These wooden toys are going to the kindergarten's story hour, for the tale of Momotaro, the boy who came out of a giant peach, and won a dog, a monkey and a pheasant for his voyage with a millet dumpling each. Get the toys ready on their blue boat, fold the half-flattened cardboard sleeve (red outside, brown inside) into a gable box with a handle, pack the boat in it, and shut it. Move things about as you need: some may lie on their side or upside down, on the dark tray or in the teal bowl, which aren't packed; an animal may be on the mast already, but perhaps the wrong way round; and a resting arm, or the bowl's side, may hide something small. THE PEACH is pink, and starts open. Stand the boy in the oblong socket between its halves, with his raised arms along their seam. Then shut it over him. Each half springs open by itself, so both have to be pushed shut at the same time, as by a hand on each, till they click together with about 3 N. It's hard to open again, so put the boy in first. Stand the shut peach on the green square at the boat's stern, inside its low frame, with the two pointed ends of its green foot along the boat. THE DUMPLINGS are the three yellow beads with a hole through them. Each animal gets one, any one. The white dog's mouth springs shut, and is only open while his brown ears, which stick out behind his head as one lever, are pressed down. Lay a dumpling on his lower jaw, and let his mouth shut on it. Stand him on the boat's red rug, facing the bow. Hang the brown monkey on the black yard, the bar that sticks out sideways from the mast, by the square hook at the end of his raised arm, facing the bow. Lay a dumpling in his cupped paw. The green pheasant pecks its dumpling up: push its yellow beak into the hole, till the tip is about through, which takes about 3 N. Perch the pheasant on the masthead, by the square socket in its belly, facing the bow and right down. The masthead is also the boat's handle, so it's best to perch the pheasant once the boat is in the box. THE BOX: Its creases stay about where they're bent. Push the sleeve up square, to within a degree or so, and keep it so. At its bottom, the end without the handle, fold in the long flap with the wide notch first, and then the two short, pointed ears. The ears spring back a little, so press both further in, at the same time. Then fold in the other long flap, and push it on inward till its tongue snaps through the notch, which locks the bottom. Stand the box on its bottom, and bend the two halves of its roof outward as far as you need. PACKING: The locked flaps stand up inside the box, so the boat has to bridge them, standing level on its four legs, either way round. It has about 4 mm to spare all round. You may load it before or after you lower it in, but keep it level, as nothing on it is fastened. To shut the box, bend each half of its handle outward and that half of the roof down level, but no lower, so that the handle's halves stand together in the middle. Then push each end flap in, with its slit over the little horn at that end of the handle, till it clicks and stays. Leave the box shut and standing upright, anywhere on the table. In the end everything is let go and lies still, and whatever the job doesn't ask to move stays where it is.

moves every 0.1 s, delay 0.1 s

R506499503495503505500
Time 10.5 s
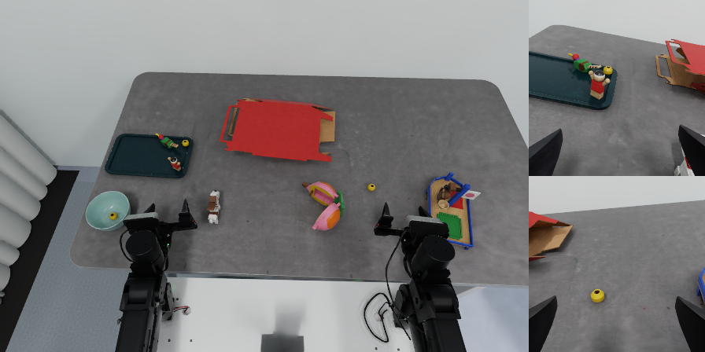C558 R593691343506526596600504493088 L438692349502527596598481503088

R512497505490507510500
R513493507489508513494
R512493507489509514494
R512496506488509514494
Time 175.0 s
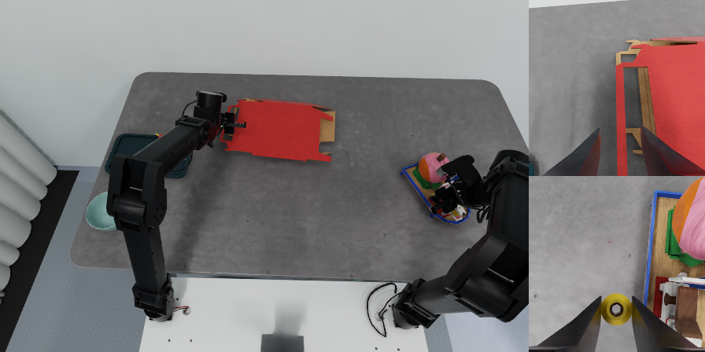C558 R618688350480589540588498548021 L469688420509568573599501487028

R526497507503501504490
R533498509504502503490
R520498507503501503490
R519498507504501503490
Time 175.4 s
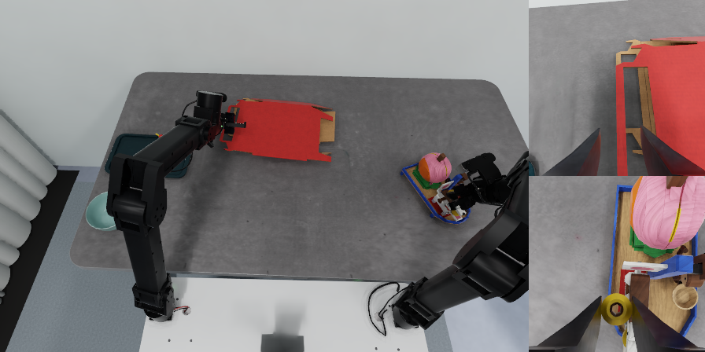C558 R630688352480588543590498544021 L469688420509568573599501487028

R525497509505501503490
R529498508505502503490
R522498507504501503490
R513504505504501503490
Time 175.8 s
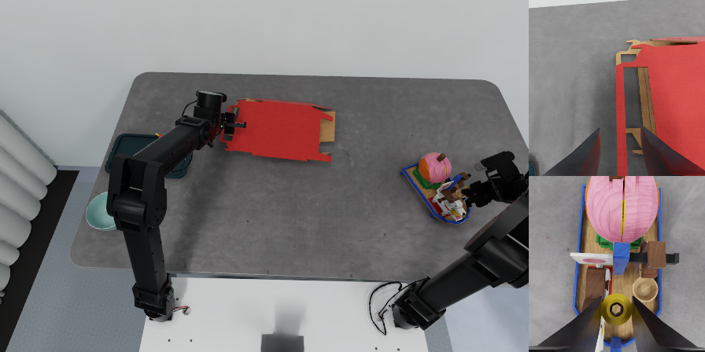C558 R641688355481586548591497541021 L469688420509568573599501487028

R507509504503500503490
R506511504503500502490
R505508504503500501490
R504506504503500502490
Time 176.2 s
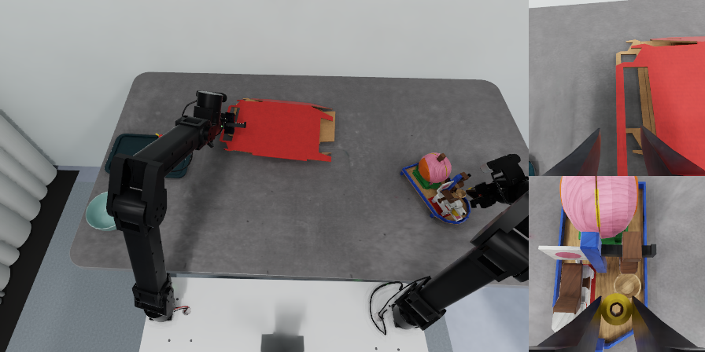C558 R644692355481585549592497540021 L469688420509568573599501487028

R503505503503499502490
R502505503503499502490
R502505503503500502490
R502505503502500502490
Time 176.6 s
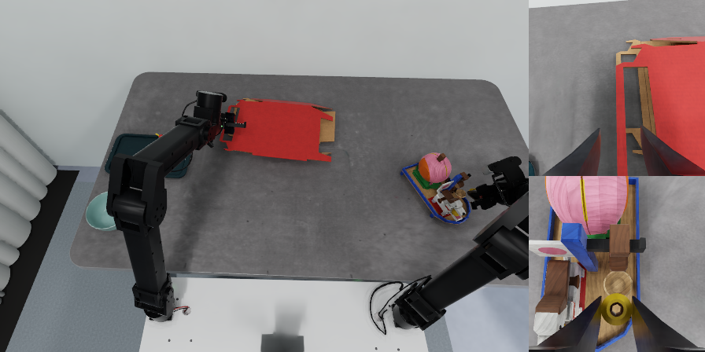C558 R646694356481584551592497539021 L469688420509568573599501487028

R500503502
R498501501
R498499501
R498499501
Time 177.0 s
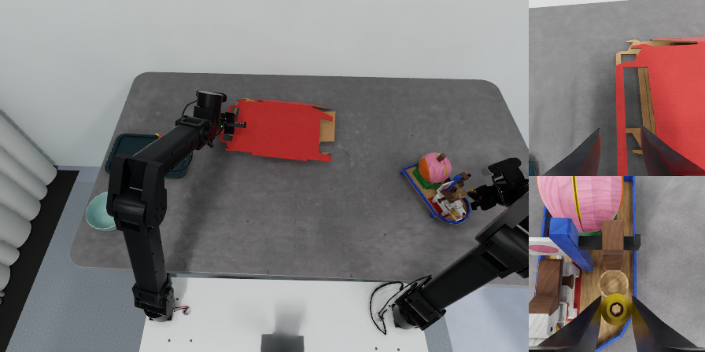C558 R647695356482584551592497539021 L469688420509568573599501487028

R498499501
R497499501
R497499501
R498500501
R498500501
R498499501
R498499500
R498499500
R498499500
R497499501
R497499501
R494504505
R492507508502498502490
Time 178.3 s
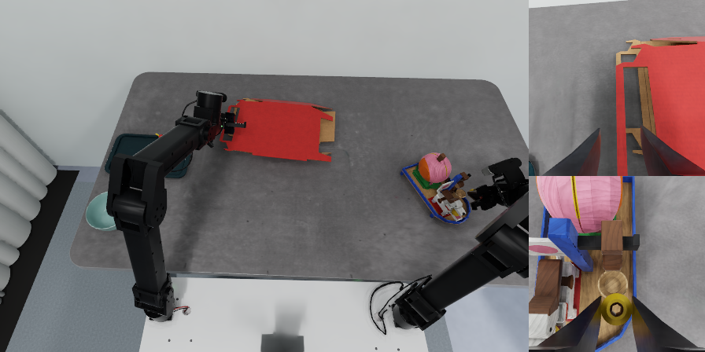C558 R647696356481584551592497539021 L469688420509568573599501487028

R492508509502498502490
R495504506
R496504506
R495505506
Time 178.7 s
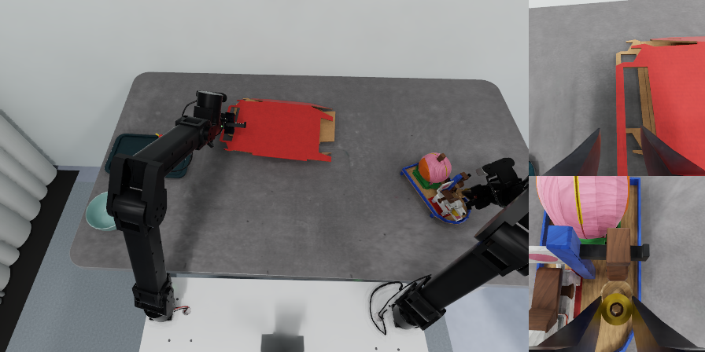C558 R645698359480583552591497540021 L469688420509568573599501487028

R495506506
R496505505
R497505505
R497506504
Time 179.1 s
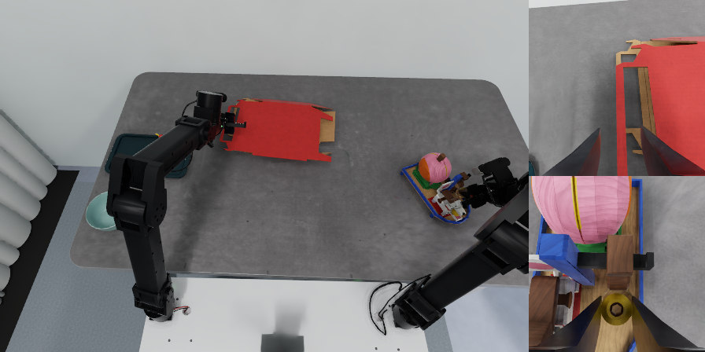C558 R644700360480583552591497540021 L469688420509568573599501487028

R497504503
R498502501
R499500501500500501514
R498500501500500501508
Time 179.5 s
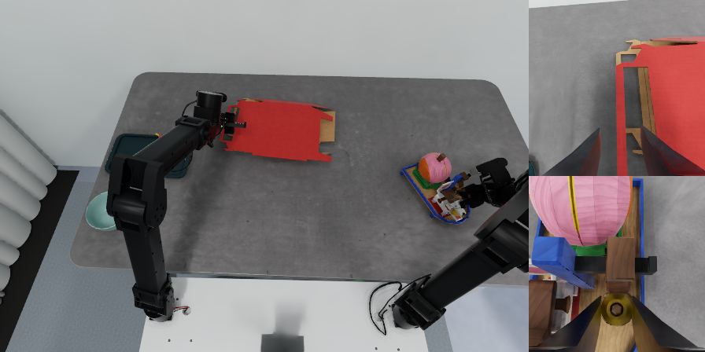C558 R644701361480583552591497540024 L469688420509568573599501487028

hold
R498501500
hold
hold
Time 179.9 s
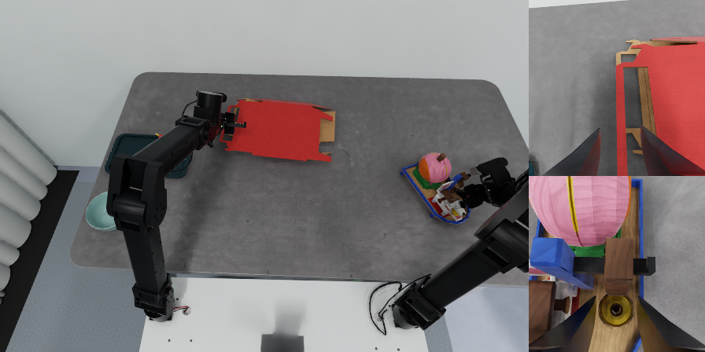C558 R644701361480583552591497540029 L469688420509568573599501487028

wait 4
R503487493 L501509504501501500495
R507475485 L502518509501501500495
R505479486 L501517507
R491480486500500503500 L500516504
R479478485499501505500 L501514505
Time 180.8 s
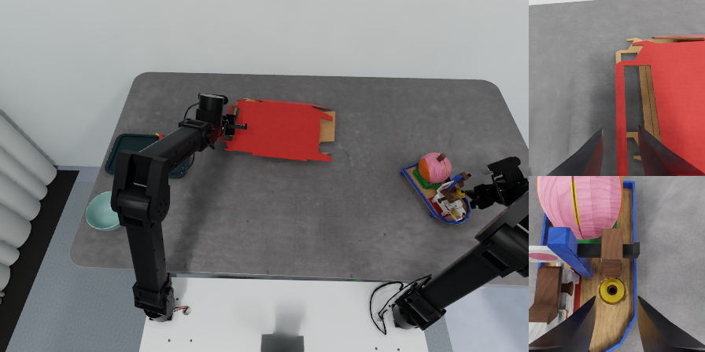C558 R645695357479583552592499539029 L469692423509567574599500487024

R477475484499502506500 L501516506
R472482487498503507500 L501514504
R466489488497503508500 L500510502
R461490489496503509500 L500509502
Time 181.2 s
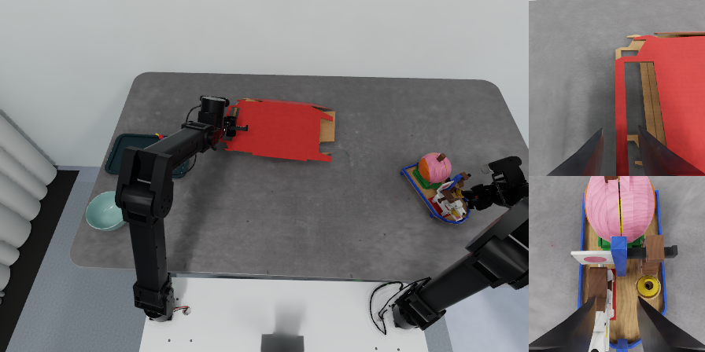C558 R635688352475582551593506537029 L470696424509567574599500487024

R472492493498503507500 L500508502
R472493495497504507500 L500507500
R467493495496504508500 L500505499
R462492495495505509500 L500504499
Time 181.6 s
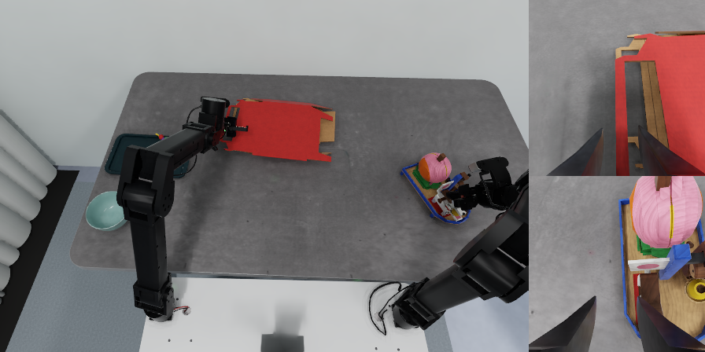C558 R622685350469582548593516533029 L470697425509566574599500487024

R474494496496504507500 L500504499
R474495501496504508500 L500504499499501501476
R468496504495505509500 L500504499499501501476
R461495506494506511500 L500504499499500501488
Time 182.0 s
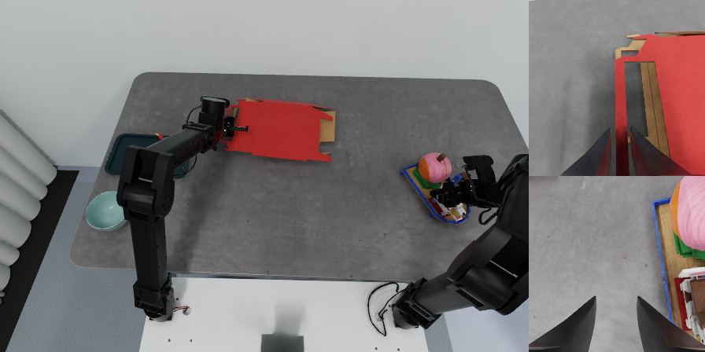C558 R610684350463581545592527527029 L470697425509566574599501487009

R474495505496505507500 L500504499499500500492
R476496509496505507500 L495502494499504500492
R472497513494506509500 L490499490499508500492
R466497516493506510500 L486496488499511501492
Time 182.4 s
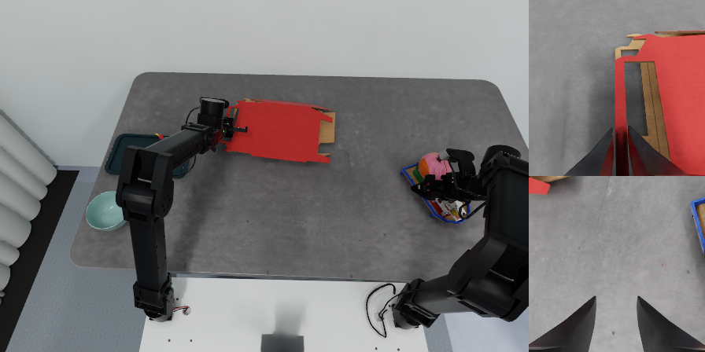C558 R599683353456580541590539520029 L468698423512567573599501483009

R479498511495505507500 L493497492500508501492
R480498512495505507500 L496499491500509500492
R474498514493505508500 L495501488499511500492
R466497517492505509500 L492500487499513500492
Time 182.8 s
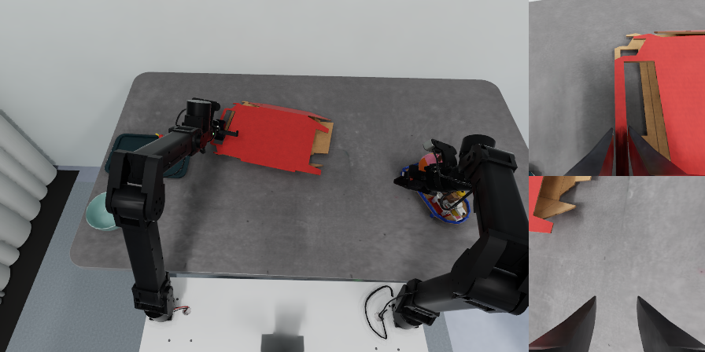C558 R588683358450579536586550511029 L464697420520567572596501473009

R466497518491506509500 L492500487500512500492
R467497518490507508500 L494501486500512500492
R468498517490506508500 L495501486500513500492
R468499518490506508500 L496500487500513500492
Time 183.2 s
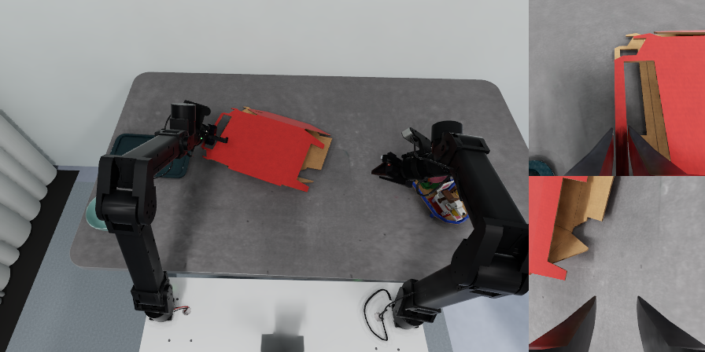C558 R575682364443577529580560498029 L459697416529567569592501460009

R468499518489506507500 L496500487499513500492
R468499518489506507500 L496501486499513500492
R469501519489505506494 L497502485499513500492
R469505520490505505494 L498503485499512499492
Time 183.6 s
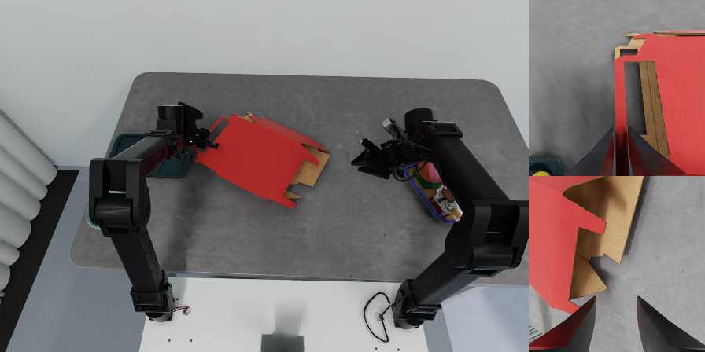C558 R562682371437575521573566484027 L456696413538567564586501448009

R469506520490504505500 L499503485499512499492
R479504515493503503500 L500502489499509499492
R481507516494503502495 L501502489500510499492
R478511519494503502495 L501502487500511499492
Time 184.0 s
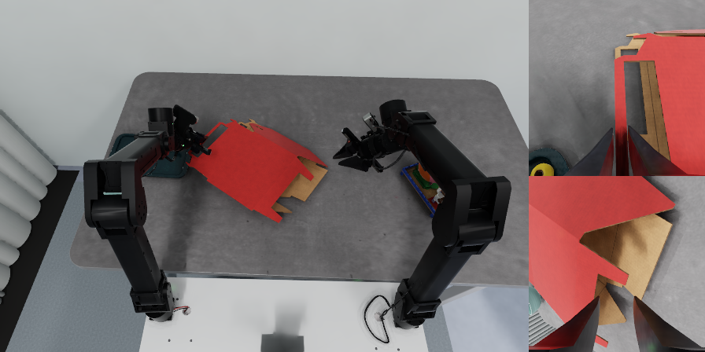C558 R552684378434574515569567474022 L455697409544567560579501439009

R473515522493503503500 L500503485499512499492
R482510516495503502500 L501502488499509500492
R483510517496503502494 L502502488499509499492
R480514520496502501494 L501501487499510499492
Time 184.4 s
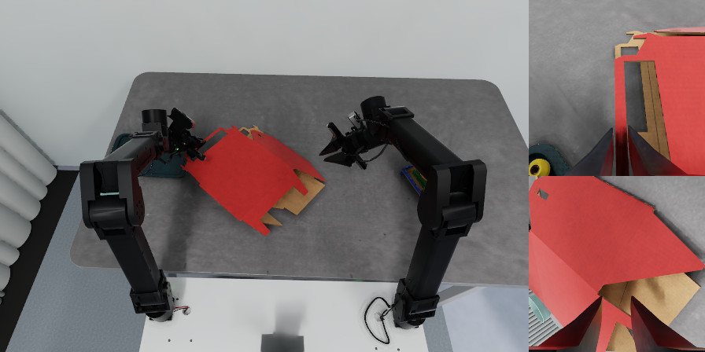C558 R544689385432572511566567466018 L454698406550567554573501431009

R476519523495502501500 L500502485499512499492
R484514516496501501500 L501502489499509499492
R485513517496502501494 L503501493499505499492
R482516520495502501494 L504501496499503499492
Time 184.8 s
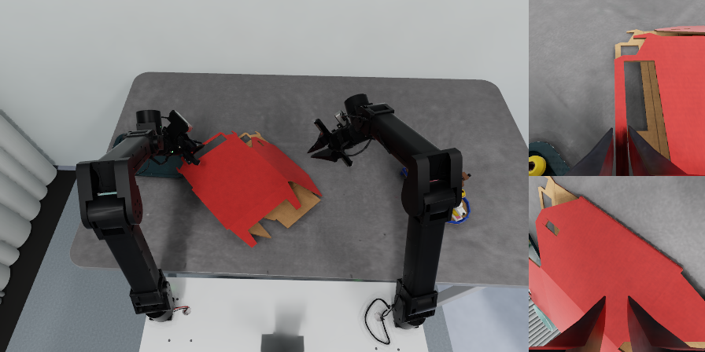C558 R536695392430571508563567461012 L453698403555567550566501425009

R478520520494502500500 L503501496
R484515513496501500500 L503500496
R488512512496501500493 L503500497
R489511513497501500493 L503501497
